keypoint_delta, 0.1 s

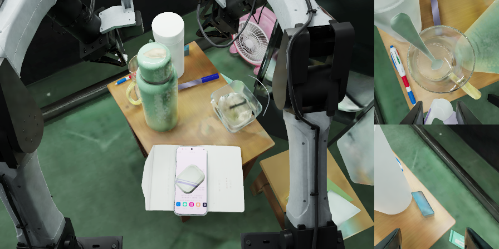R 28 607 543, -70 70 11, 15 0 99, 51. L -154 560 415, 43 90 1, 19 -8 -98, 27. Camera 718, -2 91 41, 100 2 0

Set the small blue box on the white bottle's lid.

R488542511486475481471484470 L500500500499500504501500495
